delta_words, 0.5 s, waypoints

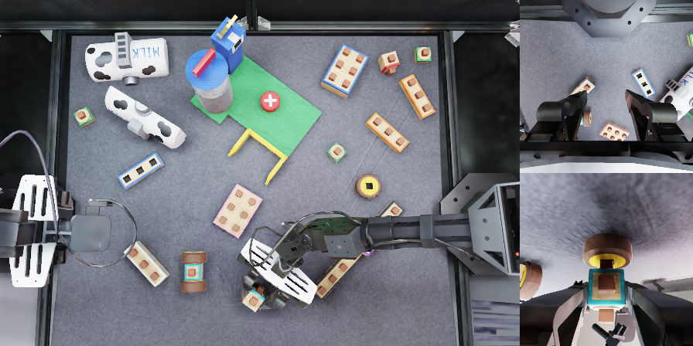R -11 795 -150, -42 71 -57, 81 1 -59, 31. L -314 652 -9, 1 100 0, 1 0 100, 53. Camera 844, 0 99 12, 100 0 0

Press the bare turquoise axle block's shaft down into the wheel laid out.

R right 5 down 8 near 2 tipright 1 close 31 L open 1
